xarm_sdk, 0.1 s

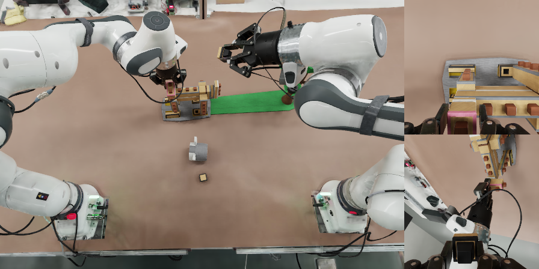R 347 -51 486, 41 69 -60, -91 24 -34, 30. L 425 143 200, 4 0 -100, 9 -100 0, 38. Camera -94 18 1032, 35 1 -94, -1 -100 -1
right.set_servo_cartesian([346.6, -51.1, 486.2, -150.8, 46.5, -82.8])
right.set_gripper_position(299)
left.set_servo_cartesian([424.9, 143.2, 200.5, 179.9, -2.1, 4.9])
left.set_gripper_position(371)

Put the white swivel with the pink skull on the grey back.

right.set_servo_cartesian([346.7, -51.3, 486.2, -150.8, 46.5, -82.8])
right.set_gripper_position(3)
left.set_servo_cartesian([423.3, 144.7, 201.3, 180.3, -2.3, 4.9])
left.set_gripper_position(580)
